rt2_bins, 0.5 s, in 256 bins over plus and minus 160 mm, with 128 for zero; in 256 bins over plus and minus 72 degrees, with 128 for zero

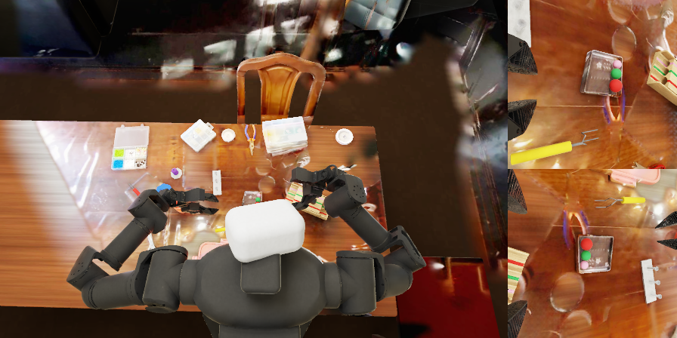R 341 -119 139, 2 52 -85, 100 -5 0, 92. L 306 181 64, 8 -64 -76, -100 -5 -6, 28. Camera -5 8 1345, 35 1 -94, 2 -100 -1

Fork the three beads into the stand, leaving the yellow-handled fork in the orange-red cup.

0 128 128 128 128 128 128 0 67 124 117 122 132 138 180
